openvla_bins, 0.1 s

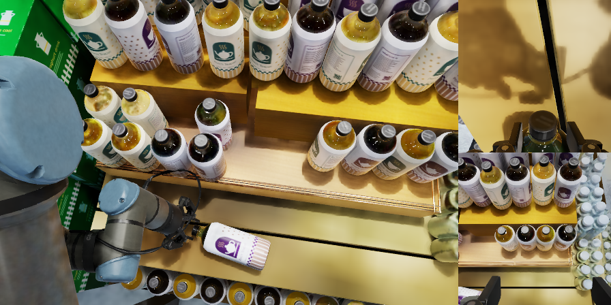R 345 16 236, 11 -17 98, 99 13 -9, 88. L -104 215 876, 38 40 83, 33 -90 28, 46. Camera 953, -6 -32 -95

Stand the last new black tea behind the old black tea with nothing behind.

128 128 128 128 128 128 255 130 130 132 128 128 128 134
